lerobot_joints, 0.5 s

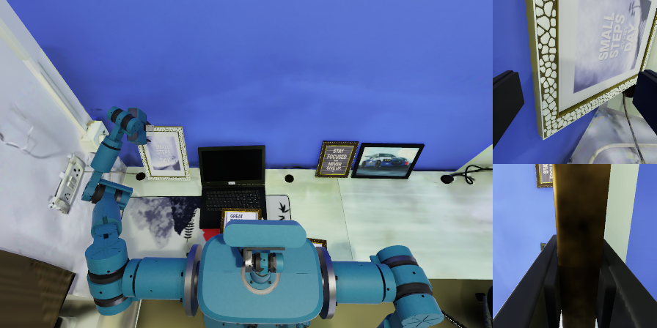R joints 72 -88 -13 36 -84 -117 55, 60 -224 24, 99 -12 1, 1 -1 -100, 14. L joints -141 -63 120 -94 -37 102 57, 653 500 363, 44 -1 -90, -90 -6 -44, 71. Camera -108 33 1328, 53 1 -85, 2 -100 1
{"right_j1.pos": 72.0, "right_j2.pos": -88.5, "right_j3.pos": -13.2, "right_j4.pos": 36.5, "right_j5.pos": -84.2, "right_j6.pos": -116.8, "right_j7.pos": 55.2, "right_grip.pos": 20, "left_j1.pos": -140.9, "left_j2.pos": -62.7, "left_j3.pos": 120.2, "left_j4.pos": -94.2, "left_j5.pos": -36.6, "left_j6.pos": 101.6, "left_j7.pos": 57.1, "left_grip.pos": 99}

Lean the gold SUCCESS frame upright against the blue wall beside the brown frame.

{"right_j1.pos": 75.4, "right_j2.pos": -79.5, "right_j3.pos": -14.6, "right_j4.pos": 63.0, "right_j5.pos": -93.0, "right_j6.pos": -114.7, "right_j7.pos": 35.0, "right_grip.pos": 0, "left_j1.pos": -145.3, "left_j2.pos": -68.8, "left_j3.pos": 109.2, "left_j4.pos": -76.4, "left_j5.pos": -53.4, "left_j6.pos": 110.5, "left_j7.pos": 44.2, "left_grip.pos": 100}
